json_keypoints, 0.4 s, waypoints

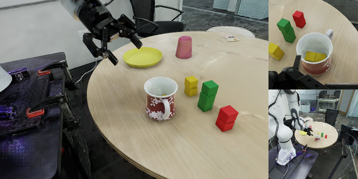R 404 -103 179, 42 -67 -61, -88 -46 -11, 87. Camera 306 -496 375, 20 77 -61, 95 -31 -9
{"arm": {"points": [353.2, -22.8, 252.4, 451.5, -78.6, 185.2, 356.8, -127.9, 173.4]}}

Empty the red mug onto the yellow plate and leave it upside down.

{"arm": {"points": [330.8, -37.0, 139.7, 448.3, -70.1, 90.9, 376.6, -150.3, 91.2]}}
